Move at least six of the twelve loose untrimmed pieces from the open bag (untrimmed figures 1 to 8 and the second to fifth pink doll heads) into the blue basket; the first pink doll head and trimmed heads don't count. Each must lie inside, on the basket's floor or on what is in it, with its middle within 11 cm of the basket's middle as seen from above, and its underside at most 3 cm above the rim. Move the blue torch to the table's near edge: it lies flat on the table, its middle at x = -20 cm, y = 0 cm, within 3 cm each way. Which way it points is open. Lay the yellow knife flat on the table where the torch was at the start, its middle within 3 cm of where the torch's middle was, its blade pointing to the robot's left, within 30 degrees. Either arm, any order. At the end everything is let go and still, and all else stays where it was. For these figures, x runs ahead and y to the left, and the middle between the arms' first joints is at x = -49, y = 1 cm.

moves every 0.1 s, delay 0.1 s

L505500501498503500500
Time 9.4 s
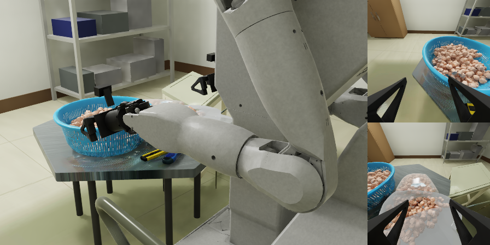C521 R514598604430535562566501575089e630587495 L434601510431537562566498575089e558587410

R500499502 L508501501496505501500
R500498502 L520502503492512502500
R501499502 L530504502488517503500
L536506502486520503493
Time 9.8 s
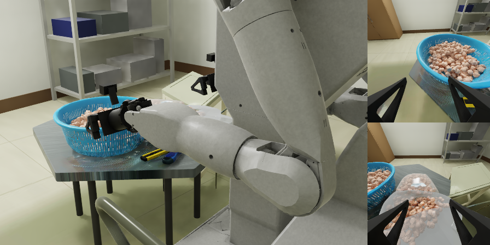C521 R514598603430535562566501575089e630587494 L440601512438540567574503567089e555586404

L523505499490513503492
L522504500490514503500
L518503501492511502500
L529505505489517502500
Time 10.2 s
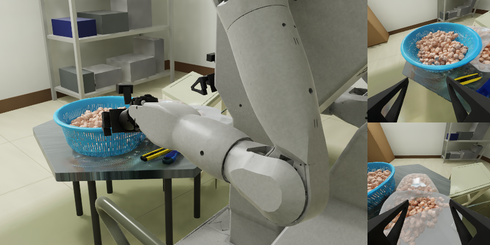C521 R514598603430535562566501575089e630587494 L451603514452548573587514548081e547582390

L534508505485522504500
L540509507482526505492e438487468
L542510509481528506492e429487475
L541510511481530507490e421490486
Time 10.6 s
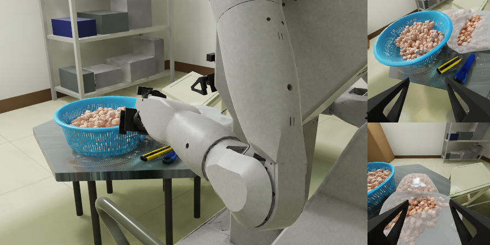C521 R514598603430535562566501575089e630587494 L466608516471560574596521520075e533578381

L540510512480531507495e416492496
L539513513479532508492e413494508
L536513514480532508495e413496521
L535515516480533508492e414499534
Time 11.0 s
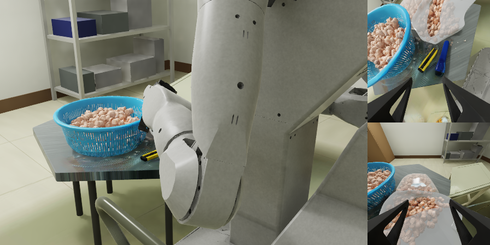C521 R514598603430535562566501575089e630587494 L482612520493574567595525482063e511576379

L539519518478535508495e416502547
L539523518477535508493e421504557
L539525518476536509500e424506566
L532522516478532509500e437506562
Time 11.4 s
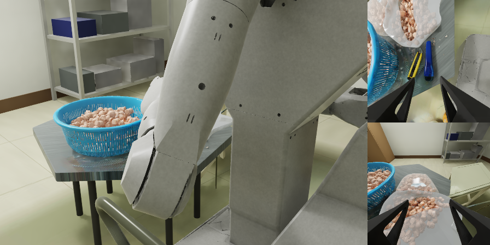C521 R514598603430535562566501575089e630587494 L493616525507582556586524455053e495577386

L526520514480529509500e448507558
L515515511484522508500e459505547
L507509509489515507500e470503536
L499504508494508505500e480501523
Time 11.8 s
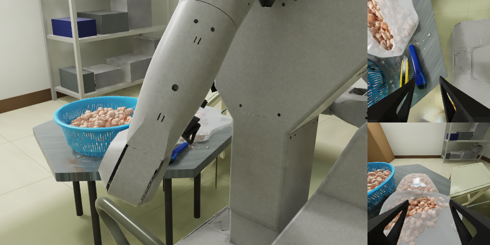C521 R514598603430535562566501575089e630587494 L501621526514591540572518433052e484578396

L494498508499502503500
L492496505
L497500501
L498500501
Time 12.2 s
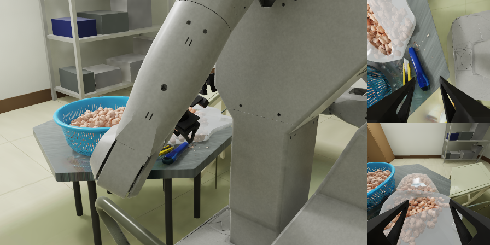C521 R514598603430535562566501575089e630587494 L501621529513592537567519429052e479579402

L498500501
L498500500
L496502501501497500500
L494505502502494499500
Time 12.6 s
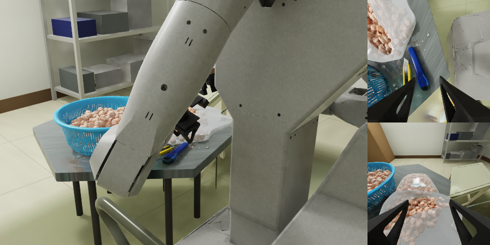C521 R514598603430535562566501575089e630587494 L500621529513592537568519429052e480579402

L491513503503487497500
L490519504503482495500e553518492
L495522504503481494495e565522494
L500522505504481494495e569520498
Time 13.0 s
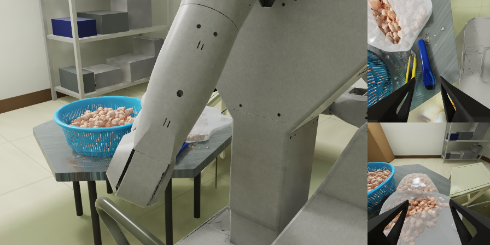C521 R514598603430535562566501575089e630587494 L493625531506590543580521443051e490582400

L503524507503487495500e555516503
L505525507501495497500
L505521508
L499514510e518507511
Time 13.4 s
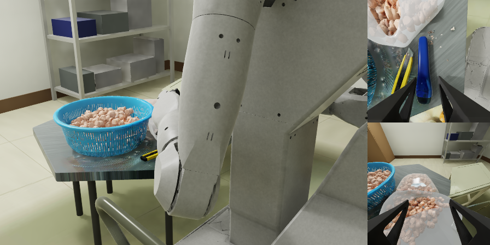C521 R514598603430535562566501575089e630587494 L495634533505589546588518456047e508588401

L498509508e520507511
L500509506
L507505503500500498494
L505503500500500498494
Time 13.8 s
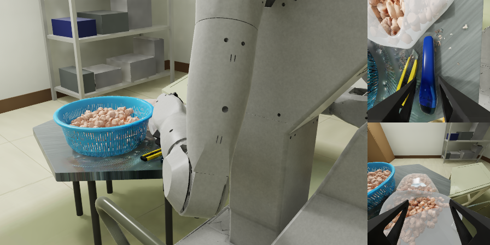C521 R514598603430535562566501575089e630587494 L492637537503588547588520457045e512590405

L501500500500500499488
L501500499500500499488
L501500499500500500488
L501500500500500500488
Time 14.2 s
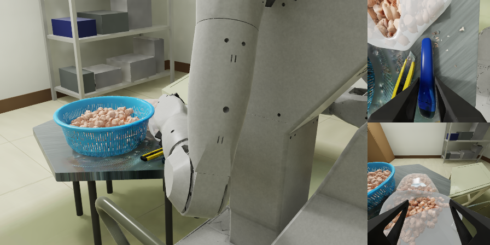C521 R514598603430535562566501575089e630587494 L493638537504588547588519457033e513590405

L501500500500500500494
L501500499500500500494
L500500499500500500494
L501501500500500500504
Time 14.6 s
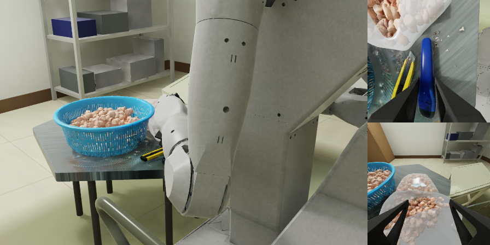C521 R514598603430535562566501575089e630587494 L493638537504588547588519457033e513590405

L500500500
hold
L502493499
L504485499500501500500
L508481497500505500500
L510480497501507501500e504499497
L517487493501514501500e502498494
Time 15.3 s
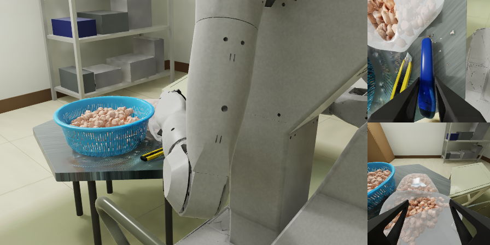C521 R514598603430535562566501575089e630587494 L497634535507589545586517452033e512589403

L521491494502519501500
L526499493500519499500
L516504492500514500500
L504510497501507501500e499499497
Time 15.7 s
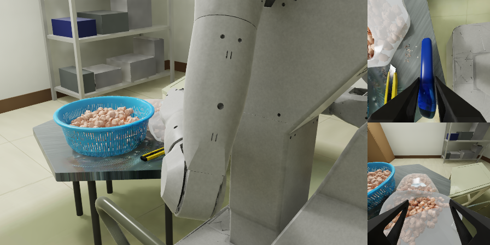C521 R514598603430535562566501575089e630587494 L508633531519588543573516434033e511588400

L502516500501503502500
L501516499
L502510501
L501504501500501499516
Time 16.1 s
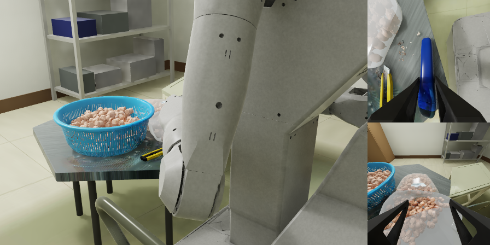C521 R514598603430535562566501575089e630587494 L506638530518589543570519431033e510588399

L501501502500501499516
L500501502500500500511
hold
hold
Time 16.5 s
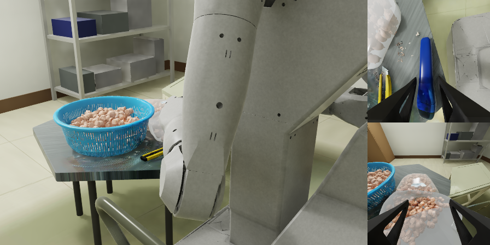C521 R514598603430535562566501575089e630587495 L507638530519588543569519430046e510588399

hold
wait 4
R499501496500497498500 L499493499
R498501493500494496500 L498486498
R496502487501487491494 L493469492
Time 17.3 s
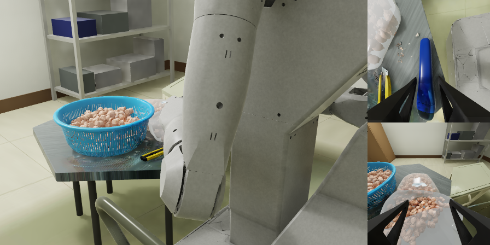C521 R514598603429536560564501576089e631587496 L508637530520588542569518430046e510587399

R495502481502481487494 L487453489
R494503477502476484491 L473450478502496499500
R494504477503474482495 L463454470503491497500
R493505476503472481491e534487578 L460460463503489496500
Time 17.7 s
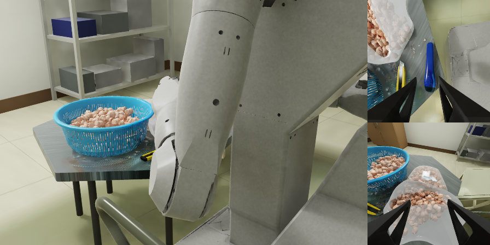C521 R512600595423548542543492590079e641586509 L501619526520587546572518433046e506585394

R491505473503469480494e529484589 L468467457502490494500e510479460
R491504473504467478491e523479601 L468468458502491493500e512480464
R491506471504464476495e516474613 L464467460502491494500
R490508466504462474492e505471618 L464468464502491494500
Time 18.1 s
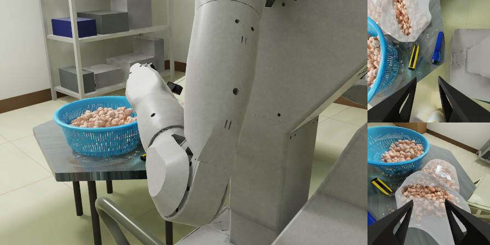C521 R509602586423561521515486598068e648582530 L484605510519583552583514447046e508577381

R488510462504461473495e492469622 L460468466503491494500
R482515452505459471493e473471623 L459472471508487493500
R477519445505458470500e453474620 L462476476513483491500
R473525441506456468494e431480611 L464480480516480489500
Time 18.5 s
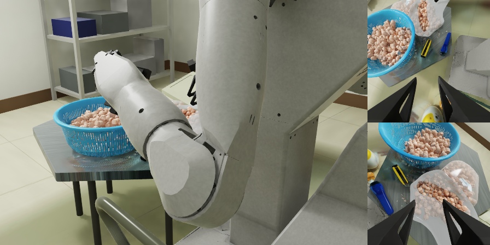C521 R504604574431573499482484597059e647579553 L465591498516577562592512462046e513573375

R468530434506453466500e411493591 L463482482517480488500
R467534435506453465495e400494586 L462484485515482491500
R467537438507452465500e391493581 L463485488513483493500
R468543444507458468500e398498563 L477490494509489495500
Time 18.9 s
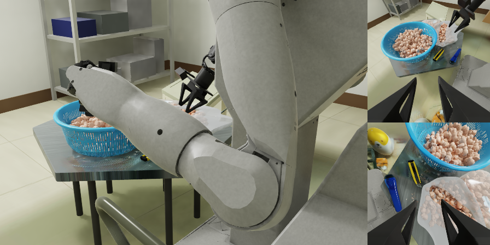C521 R498608562444581485457487589052e636578567 L451584490507559580599503489046e529579381

R469549450507464472500e405503546 L484492497507493497500
R472551459507470476500e418506531 L492495498503497499500
R476549467507477481500e431509516 L496497499e498499499
R480537478506483486500e447507510 L498498500
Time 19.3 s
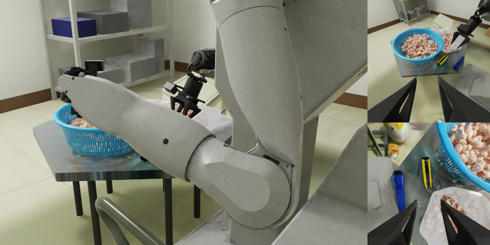C521 R494618552463590476436494577051e622580574 L446582489502553585600499498046e533582386

R485520489504490492500e465504506 L499498500
R489502499502497499500
R494495505
R501501503
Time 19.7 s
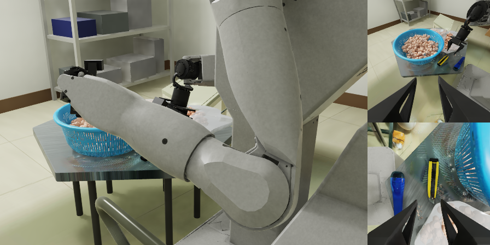C521 R488624547474594476427497569051e609581576 L446581489502552585600499498046e532582386

R501502501
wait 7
R498506500502501499500
R496511501504502499500
R494517501506503498500
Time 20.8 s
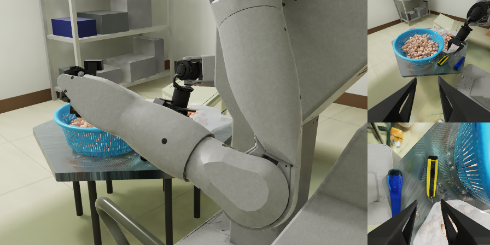C521 R489626548475594479427496569051e609582576 L446581489502553585600499498046e532581386

R491520500508503498500e489513480
R492521497504502499500e492516473
R492520493
R499518491
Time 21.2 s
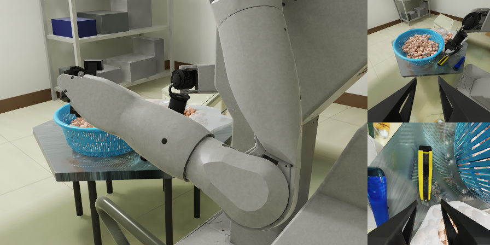C521 R486634550475596489430490571051e607585570 L446581489502553585600499498046e532581386

R501514496
R499508498e500510478
R498507498e500511474
R499506493499501500495
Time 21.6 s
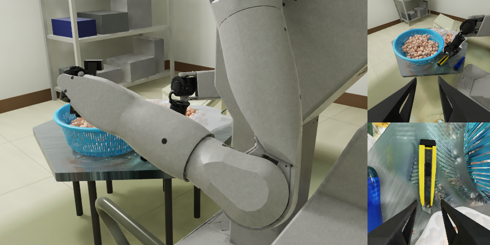C521 R486638551475596490430490571051e607587565 L446581489502553585600499498046e532581386

R502504486497499499495
R501504487497499499490
R501504487497498499490
R500504489498499499490
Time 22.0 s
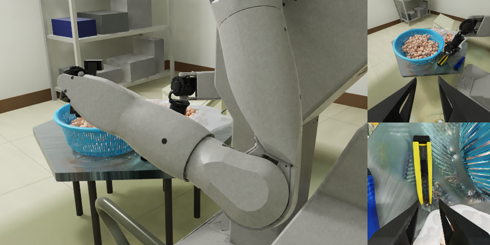C521 R486639552475596490431490572040e607589562 L446581489502553585600499498046e532581386

R499503490498499500490
R499503491499499500490
R498503493499499500490
R498503494499500500490
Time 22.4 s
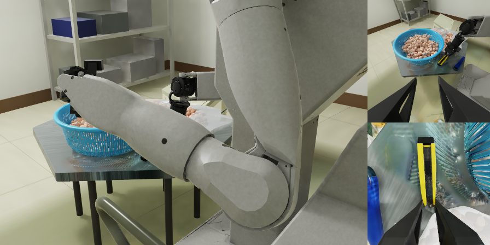C521 R486639550476596489430491571026e607589562 L446581489502553585600499498046e532581386

R498502494499500500495
R499503494499499500495
R499502495499499500495
R499502494499499500505
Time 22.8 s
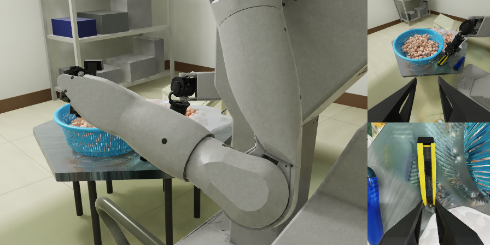C521 R486639550476596489431491571025e607589562 L446581489502553585600499498046e532581386

R499503495
R499503495
R499502495
R499502494
R499502494
R499502495
R500497494499497500500
R500491493499494500500
R502490494499488500500
R502490498499484500500e498498505
R502492504501477500500e496496511
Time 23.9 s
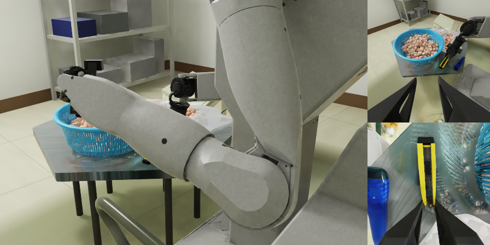C521 R488639545479596483422493562025e607588564 L446581489502553585600499498046e532581386

R500493506501473501500
R501496502500473500500
R501497506501476500500
R500500507501484500500
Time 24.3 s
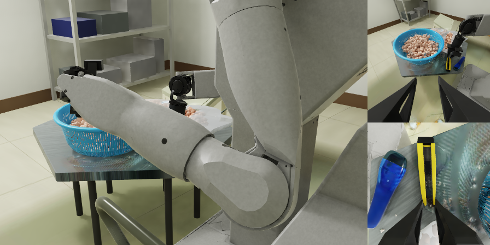C521 R488638544485596476404492528025e604586569 L446581489502553585600499498046e532581386

R500502506500491500500
R500501503500497500523
R501499501500499500523
R501498502500500500515
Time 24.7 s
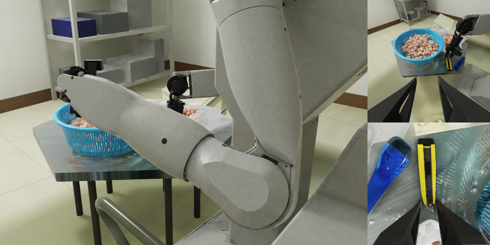C521 R488638546487596475402491516039e602584572 L446581489502553585600499498046e532581386

R501498502
R500498502
R500498502
R500499502
R500497498503500499507
R499495495506500499507
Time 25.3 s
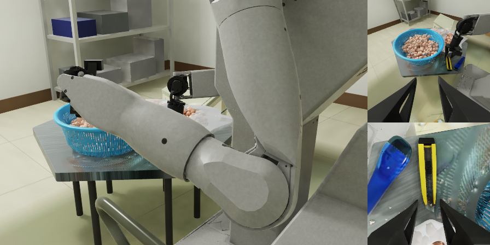C521 R488639546488596476402491517048e602584572 L446581489502553585600499498046e532581386

R498495488513499497500
R496496484519499496500e477497507
R493496480521499496500e469497507
R491496478520499497500
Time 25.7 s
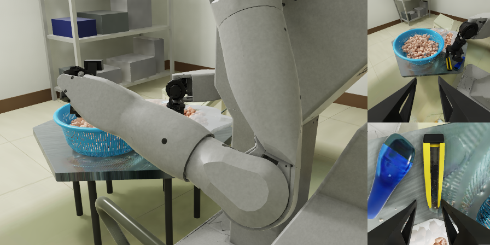C521 R490639543494600497401494514053e598584573 L446581489502553585600499498046e532581386

R489496487515499499500
R491499491508499500500
R495503496505500500500
R498507500504501499500e492497504
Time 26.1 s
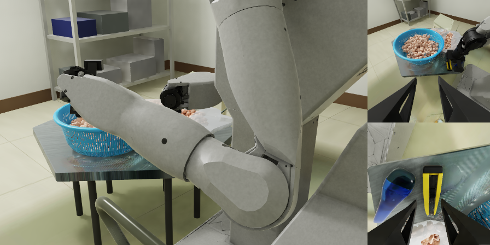C521 R488639535495599514401493511053e589584573 L446581489502553585600499498046e532581386

R498503500502501500495e493497505
R499503502501500500495
R498502502501500501490
R498501501501500500490
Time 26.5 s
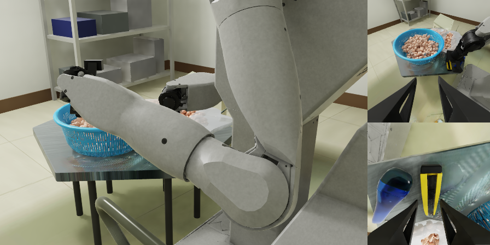C521 R487639536496598517401494512047e587583574 L446581489502553585600499498046e532581386

R498501502501500500490
R497501502501500501490
R498501502501500501490
R497501502500500501490
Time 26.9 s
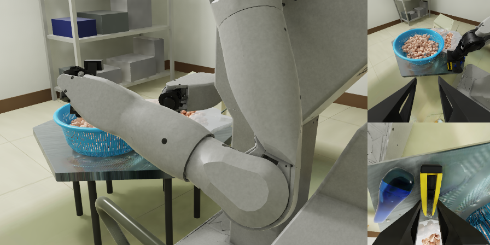C521 R488639536497598517401495512032e587583574 L446581489502553585600499498046e532581386

R497501502501500501490
R497501501501500501495
R497500502501500501495
R497501503501500501495
